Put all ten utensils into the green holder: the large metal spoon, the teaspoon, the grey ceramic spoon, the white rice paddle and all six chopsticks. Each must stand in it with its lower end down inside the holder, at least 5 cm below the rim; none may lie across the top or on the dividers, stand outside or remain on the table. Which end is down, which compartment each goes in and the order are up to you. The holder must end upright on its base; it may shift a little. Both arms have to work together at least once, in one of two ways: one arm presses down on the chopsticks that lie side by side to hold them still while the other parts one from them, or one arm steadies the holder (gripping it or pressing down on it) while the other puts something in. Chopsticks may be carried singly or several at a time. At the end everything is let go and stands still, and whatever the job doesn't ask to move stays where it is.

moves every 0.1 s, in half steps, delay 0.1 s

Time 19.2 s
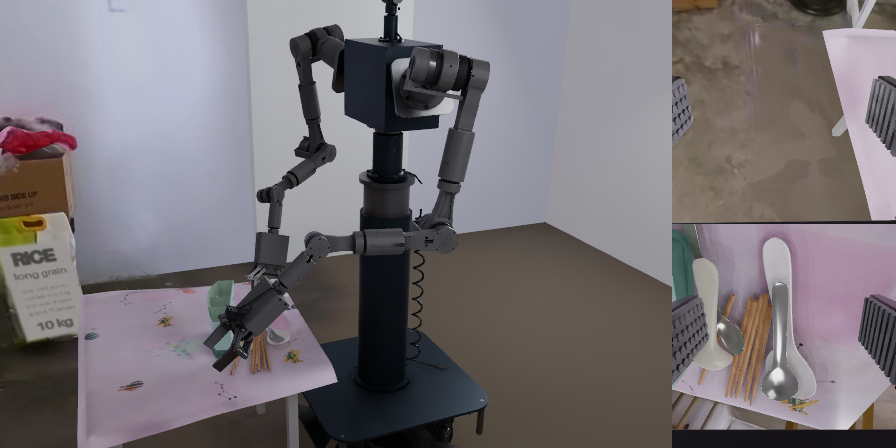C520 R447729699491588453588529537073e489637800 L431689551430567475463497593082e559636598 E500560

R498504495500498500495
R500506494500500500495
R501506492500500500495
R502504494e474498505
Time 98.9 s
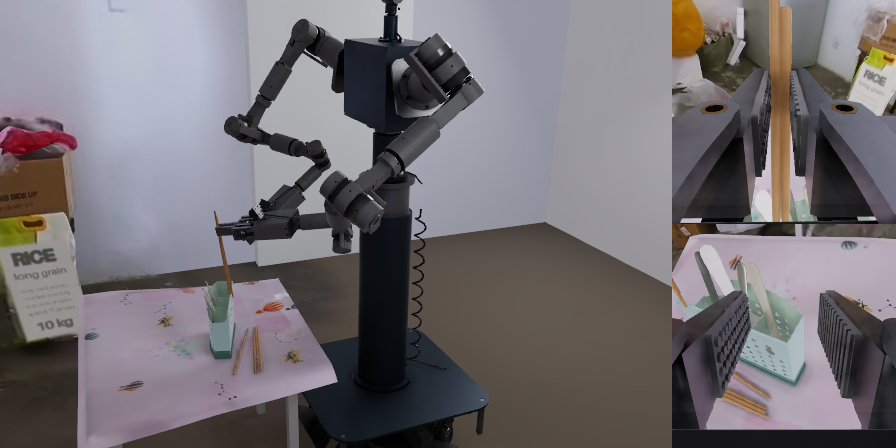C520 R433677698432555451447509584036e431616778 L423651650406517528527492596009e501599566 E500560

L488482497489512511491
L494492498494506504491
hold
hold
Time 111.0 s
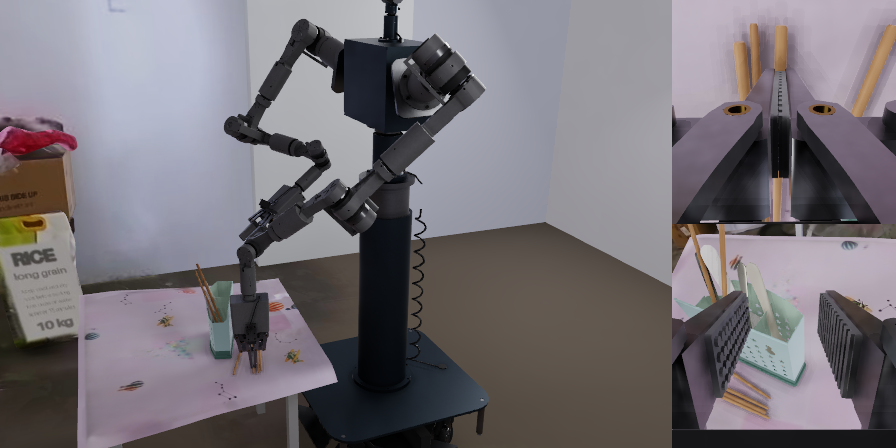C520 R433677698432555451447509584036e431616778 L444741632499600510401501485000e500615608 E500560

L475498498500500500506
L473498502500500500506
L475502498500500500506
L484494498499500502506
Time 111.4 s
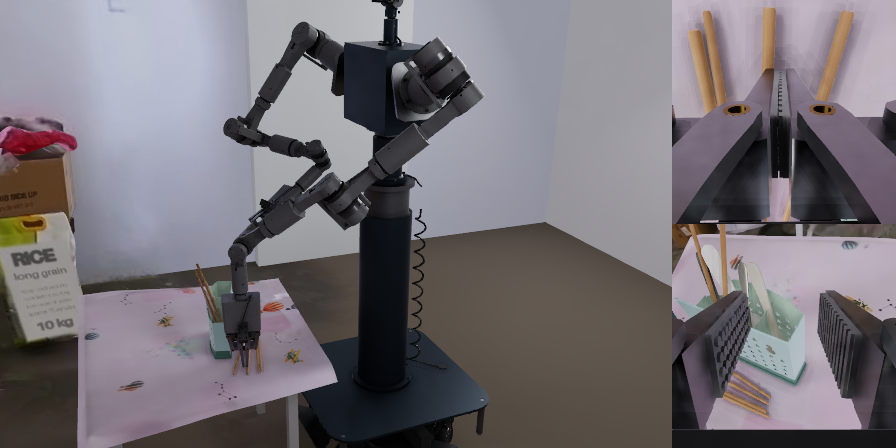C520 R433677698432555451447510584036e430618778 L438740633499599510401501486000e497615616 E500560

L494486500499500502506
R500492500 L493480501500502500540
R500492500 L485474509500500500540
R500494500 L488484508500500500534e484486491
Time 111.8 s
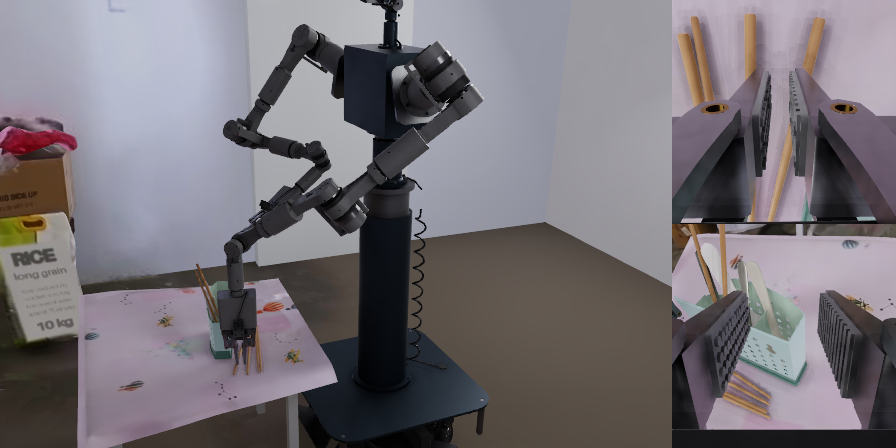C520 R433677698432555451447510584036e430619778 L436737632499600509401500485019e496615608 E500560

L496496500500500500515e490490498
L498500495
hold
hold
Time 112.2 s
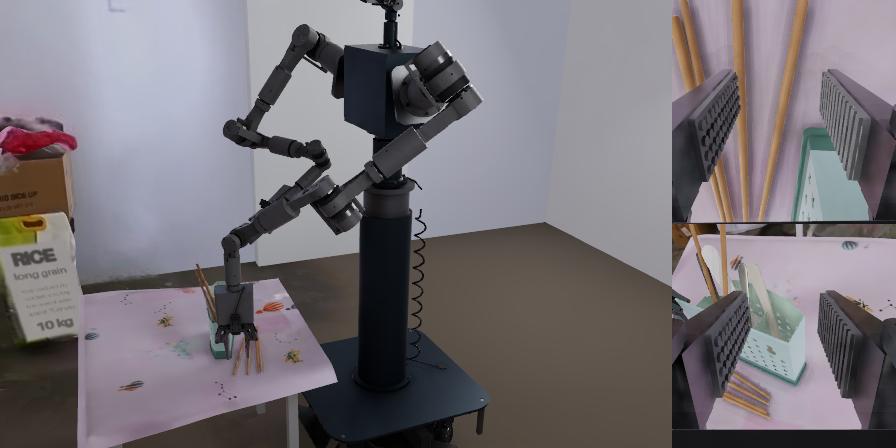C520 R433677698432555451447510584036e430619778 L434735633498600509401500486042e494613608 E500560

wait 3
L504506501500504500500
L504510501500506500500
L506512500500506500500
L506510502500506500506
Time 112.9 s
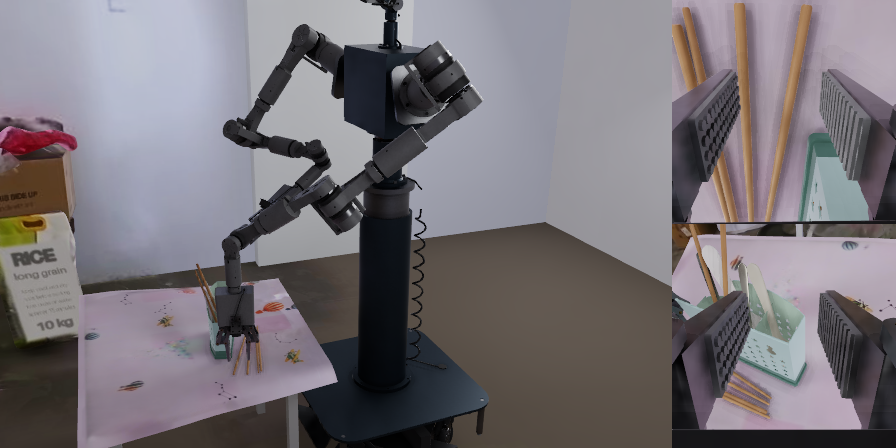C520 R433677698432555451447510584036e429619778 L435736633499600509401500488042e494614609 E500560

L506510500500506500506
L506510500500508500505
L504508500e496498520
L504508501e498498527
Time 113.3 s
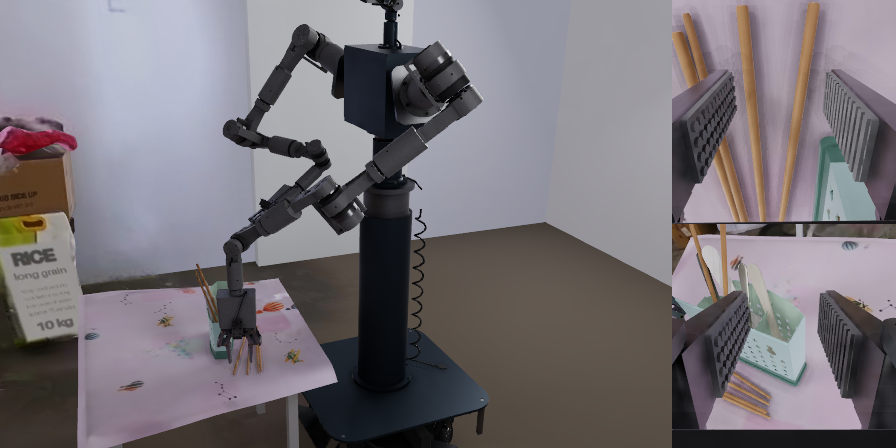C520 R433677698432555451447510584036e429619778 L436738633499600510400500493046e495614611 E500560

L503510499498504499500
L503510503501506498500e498496542
L504512506500502500505
L500512500498502499505
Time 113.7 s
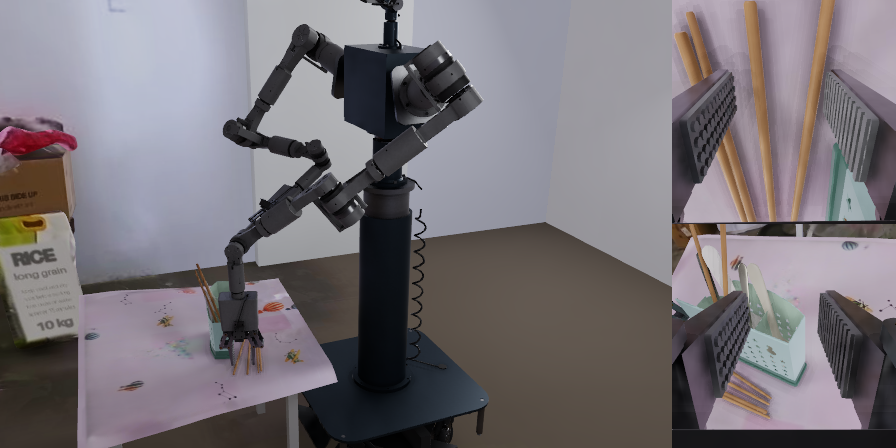C520 R433677698432555451447510584036e429619778 L437740634500600510400500496046e495615618 E500560

L502512501e492512493
R501504498 L497508501
L499504497
L498506499
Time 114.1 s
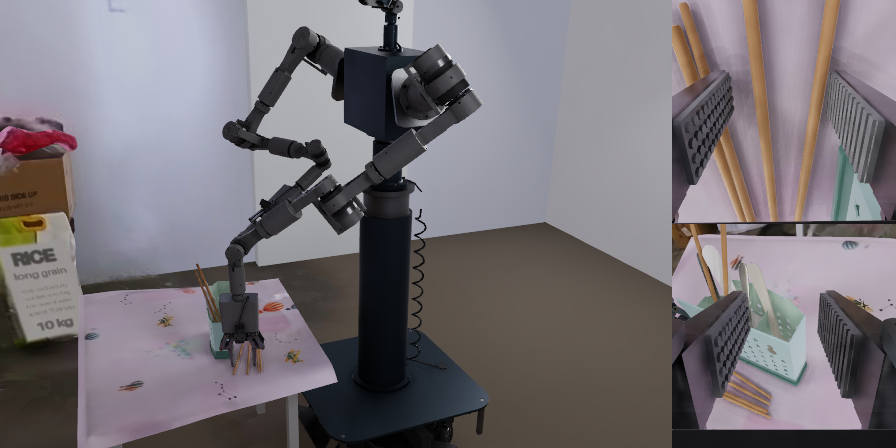C520 R433677698432555451447510584036e429621777 L438742635500600510400501497048e495616619 E500560

L500506500
L500506500e493498484
L500506500e493498484
L499506491
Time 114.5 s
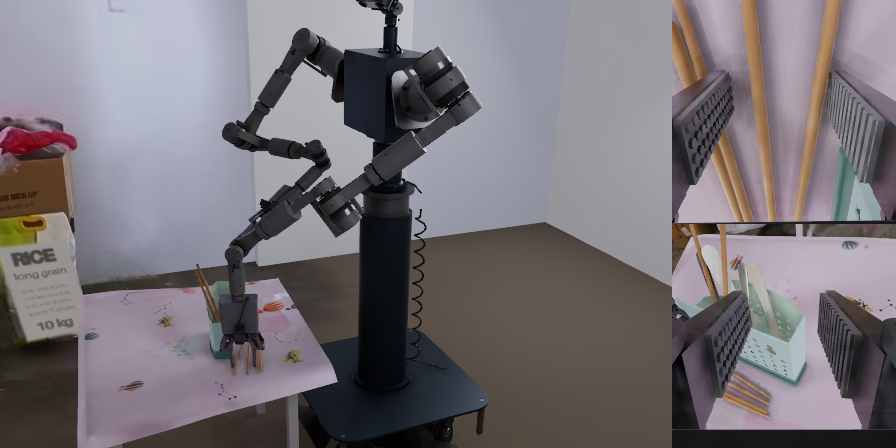C520 R433677698432555451447510584036e429621777 L438743635501599510400501497048e494616618 E500560

L500500500
hold
hold
hold
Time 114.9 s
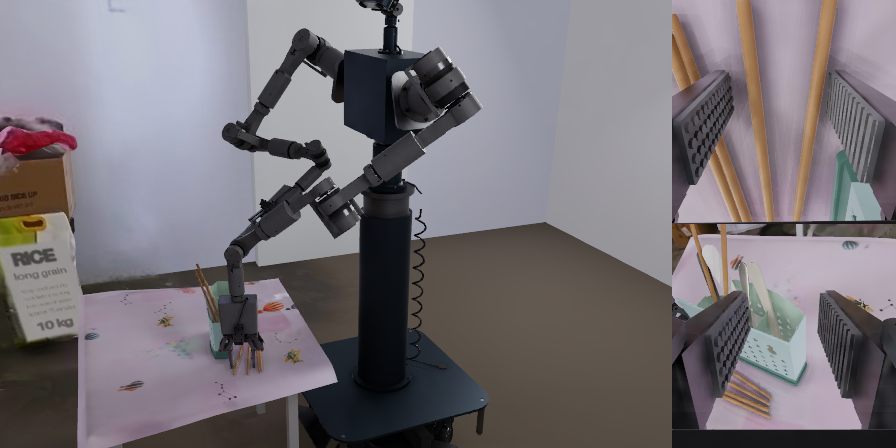C520 R433677698432555451447510584036e429622777 L437743634501600509400501497048e494616616 E500560

hold
L500502500500500500492
L500502500500500500492
L500500500500500500493
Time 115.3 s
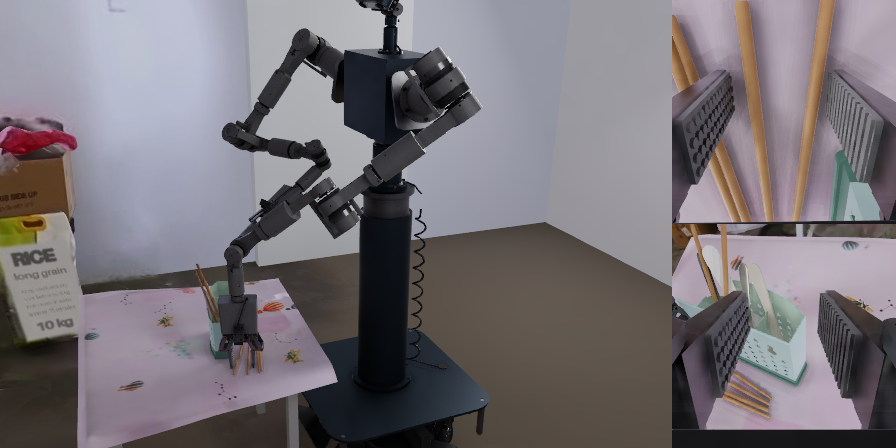C520 R433677698432555451447510584036e429622777 L437742633500600509400501497044e494616616 E500560

L500502500
hold
hold
hold
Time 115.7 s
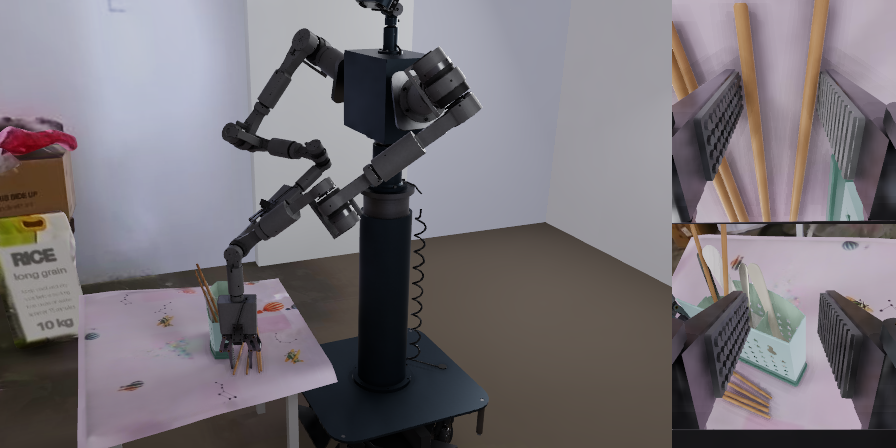C520 R433677698432555451447510584036e429622777 L437742634500600509400500497039e494616615 E500560

L500500500500500500493
L502498501500500500493
L503500499500500500485e494496478
L501500498500500500491
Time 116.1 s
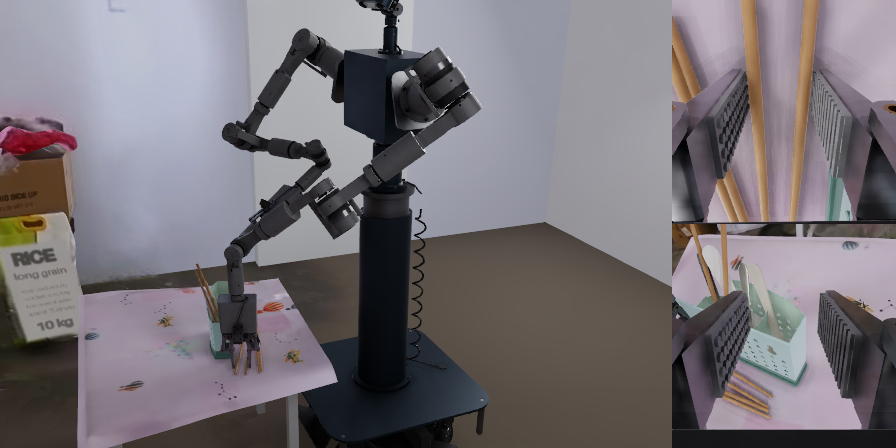C520 R433677698432555451447510584036e429622777 L437742634500600509400500497031e493616614 E500560

L498500499500500500471
L500500500500500500476
L501500503500500500487
L500502500500500500490
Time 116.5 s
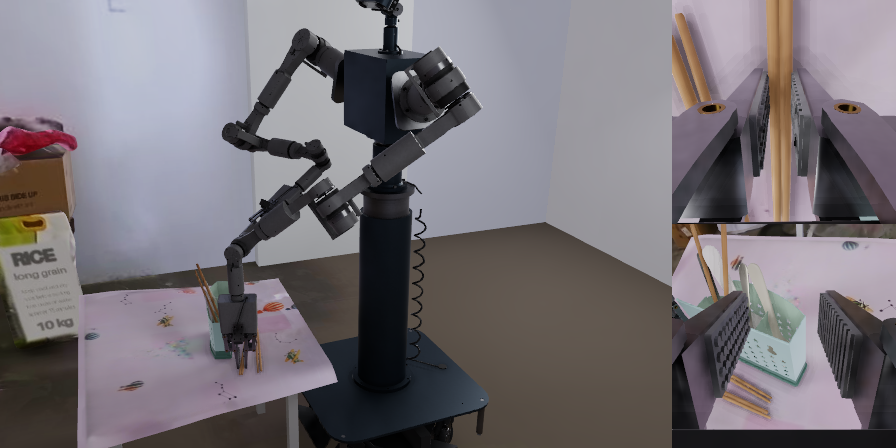C520 R433677698432555451447510584036e429622777 L437742634500600509400500496011e493616612 E500560

L500502500500500500490
L500500500500500500490
hold
hold
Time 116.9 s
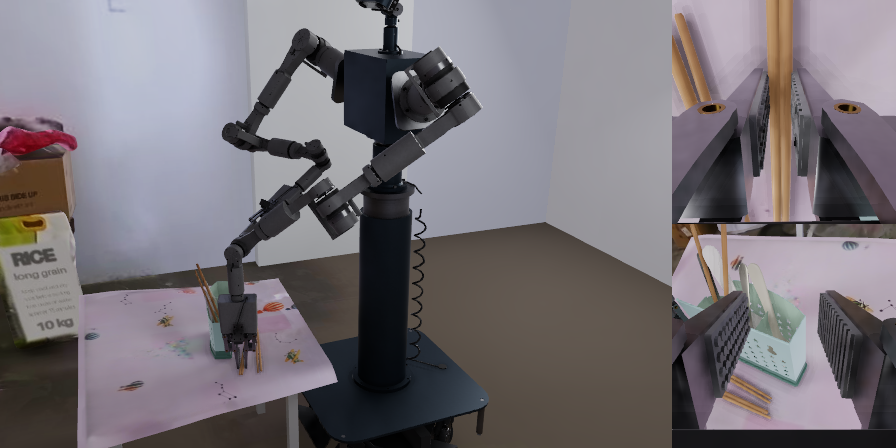C520 R433677698432555451447510584036e429622777 L437742634500600509400500497011e493615612 E500560

hold
hold
L497478497
L495454491499502502490
L491430485493514512490
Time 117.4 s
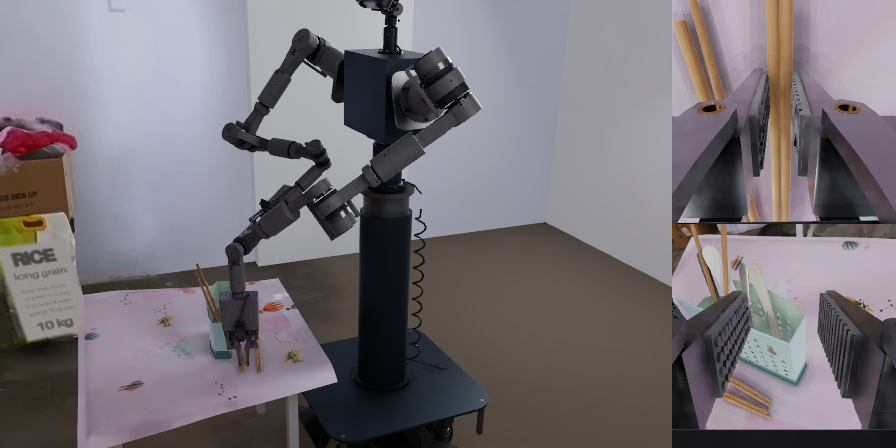C520 R433677698432555451447510584036e429622777 L438739635501600510400501497011e491613605 E500560

L490416487486522518490
L490420487485524522490
L490430494484524524490
L495436502485524522490
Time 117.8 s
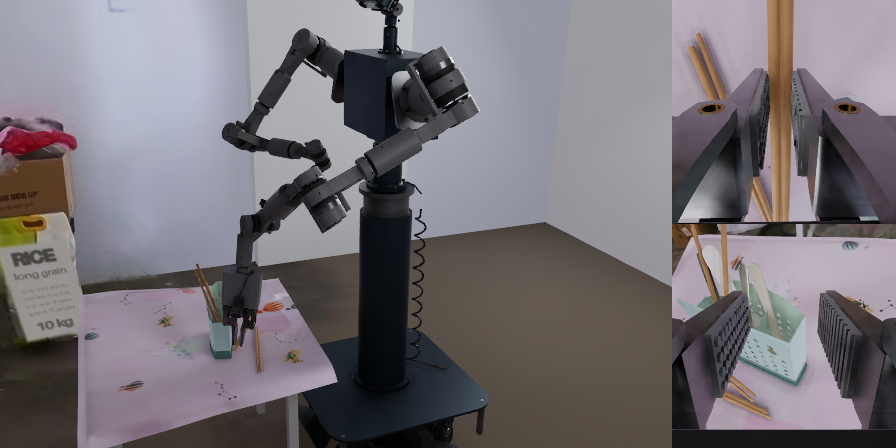C520 R433677698432555451447510584036e429622777 L435723632487599500402487512011e487602586 E500560

L495440502485524522490
L493442506485524522490e518514477
L494444509485524522490e526530483
L502450516487522521490
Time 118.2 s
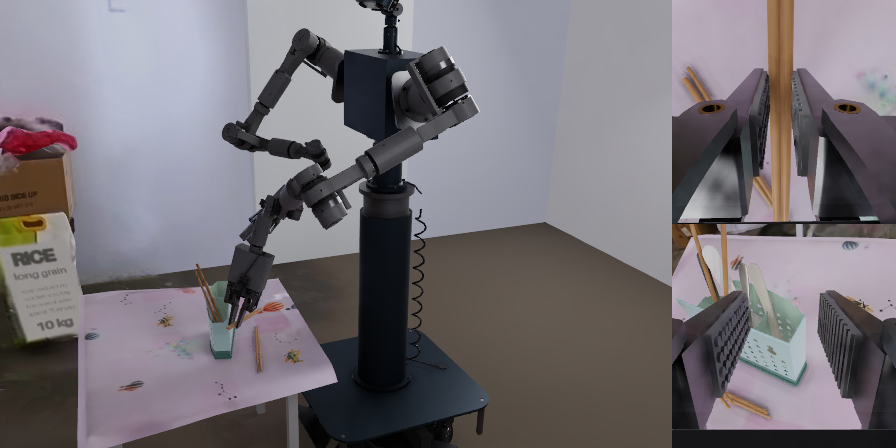C520 R433677698432555451447510584036e429622777 L433709632469595491410473533011e487599580 E500560

L498450514485522522490
L497452514485524522490e521526496
L497452514485524522490e531538493
L500456515487522521490
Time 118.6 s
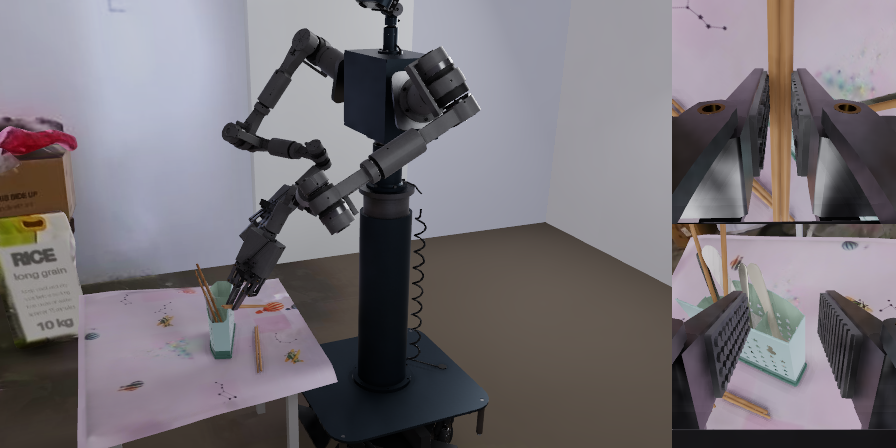C520 R433677698432555451447510584036e429622777 L432698634451586487423464552011e490603578 E500560

L499456514485524522490
L496456516483524521490e522528498
L496456516485524522490e529534497
L498460516487522521490
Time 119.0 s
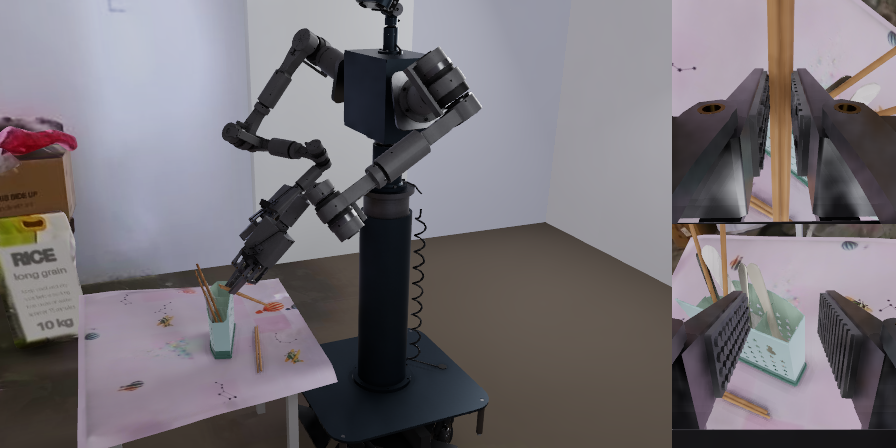C520 R433677698432555451447510584036e429622777 L431687637435575488441460570011e494607578 E500560

L498460516485522522490
L496456516485522522490e510510496
L494460515483524521490e513508490
L494462515485524522490
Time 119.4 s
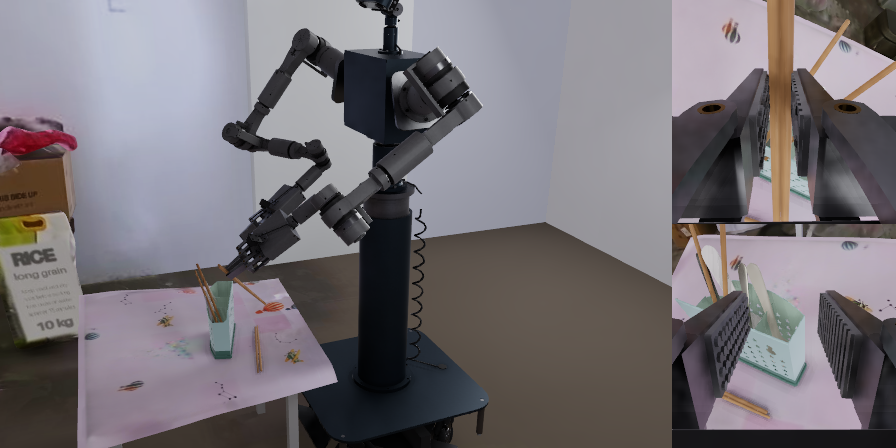C520 R433677698432555451447510584036e429622777 L429677641421561493462461584011e496609577 E500560

L494462515485524522490
L494460515485522522490
L494460515485522522490
L491462516483524521490
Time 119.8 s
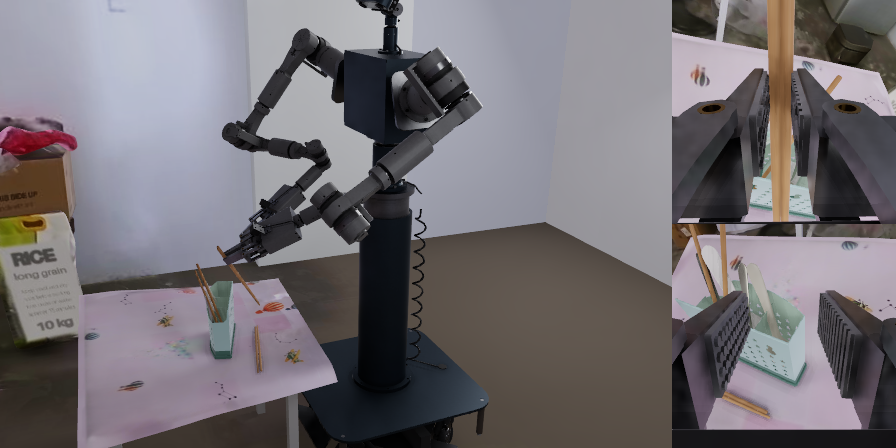C520 R433677698432555451447510584036e429622777 L428668645411546501484467593011e496607575 E500560

L488462513483524521490
L488462513485524522490e502488479
L488462513484522524490e504488478
L487464510485522522490
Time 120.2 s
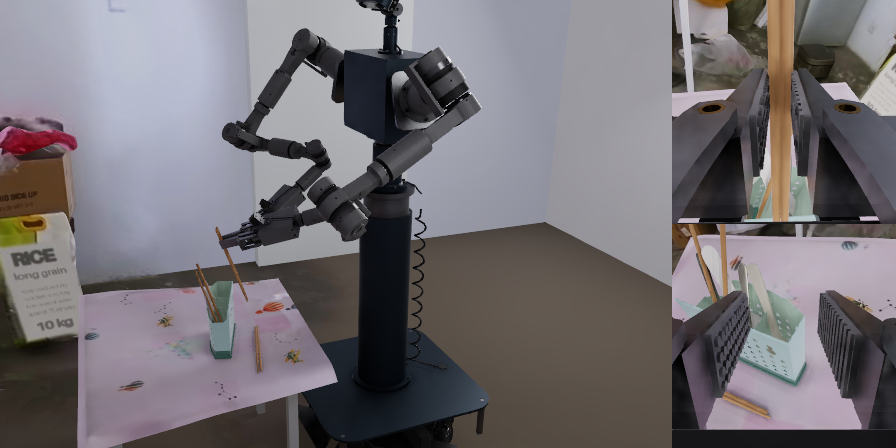C520 R433677698432555451447510584036e429622777 L425659649406531514507478597011e494603571 E500560

L487464512485524522490
L482464508485522522490
L482468508485522522490
L485474505487516516490
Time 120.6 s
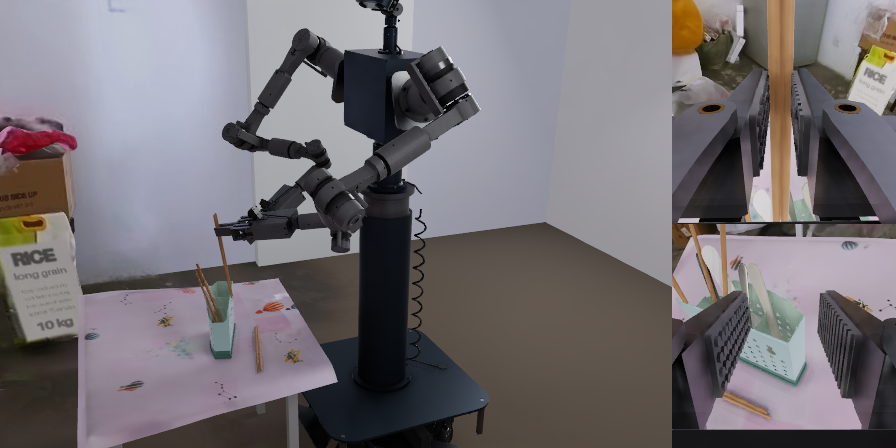C520 R433677698432555451447510584036e429622777 L422651651406518528527492596011e493598568 E500560

L488482502491510512490
L493492501496506505490
hold
Le507506494
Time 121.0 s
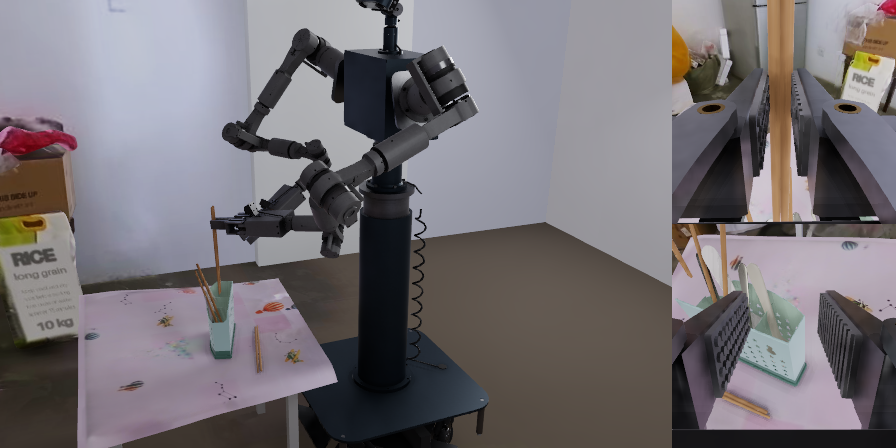C520 R433677698432555451447510584036e429622777 L420648652407513534534500594011e491594566 E500560

Le506508496
hold
hold
hold
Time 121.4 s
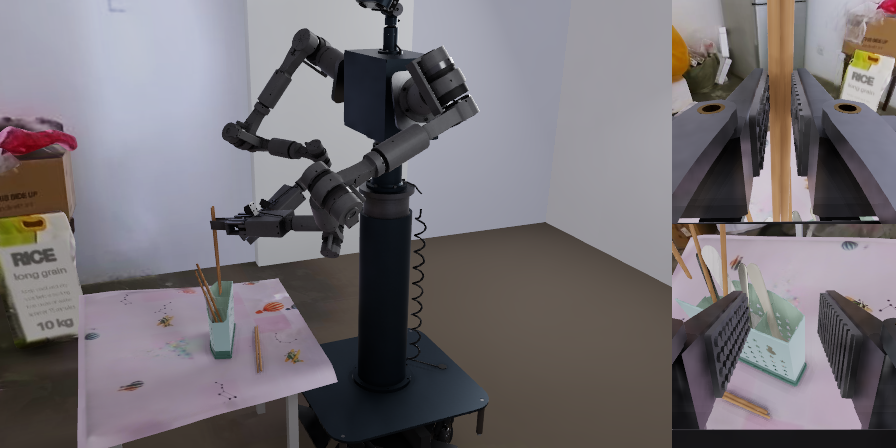C520 R433677698432555451447510584036e429622777 L420648652407513534534500594011e492595566 E500560

L500522500
L501544498502500501490
L501562498
L504570501
L504544501
